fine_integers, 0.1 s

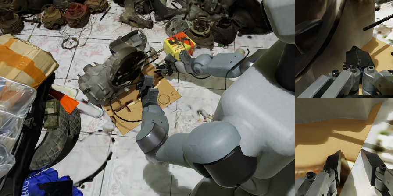R 610 -235 13, 75 31 -58, 35 -94 -5, 30. L 608 -119 95, 81 -53 -25, -58 -77 -25, 0. Camera -45 481 1321, 37 -36 -86, -70 -71 0
61046,-23458,1264,-25919,-4321,-13111,3039,60791,-11873,9501,21370,-9565,17907,0

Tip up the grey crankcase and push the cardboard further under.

59202,-23028,3420,-25693,-4753,-13169,3038,60396,-11651,8682,21545,-9684,17722,0
